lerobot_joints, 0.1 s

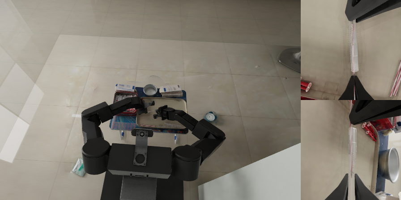R joints -43 37 67 -92 9 30 11, 460 -67 51, 46 64 -62, 68 19 70, 8. L joints 54 -24 -73 83 56 -20 -66, 442 23 55, 8 -33 -94, -97 -24 0, 1. Camera -180 -43 1248, 52 2 -85, 7 -100 1
{"right_j1.pos": -42.9, "right_j2.pos": 36.8, "right_j3.pos": 67.4, "right_j4.pos": -92.2, "right_j5.pos": 9.1, "right_j6.pos": 29.6, "right_j7.pos": 10.7, "right_grip.pos": 8, "left_j1.pos": 53.8, "left_j2.pos": -24.2, "left_j3.pos": -73.4, "left_j4.pos": 83.5, "left_j5.pos": 56.1, "left_j6.pos": -20.0, "left_j7.pos": -66.4, "left_grip.pos": 1}

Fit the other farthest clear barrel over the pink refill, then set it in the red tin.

{"right_j1.pos": -43.1, "right_j2.pos": 36.8, "right_j3.pos": 67.5, "right_j4.pos": -92.0, "right_j5.pos": 9.2, "right_j6.pos": 29.9, "right_j7.pos": 10.8, "right_grip.pos": 5, "left_j1.pos": 53.8, "left_j2.pos": -24.2, "left_j3.pos": -73.4, "left_j4.pos": 83.5, "left_j5.pos": 56.1, "left_j6.pos": -20.0, "left_j7.pos": -66.4, "left_grip.pos": 16}
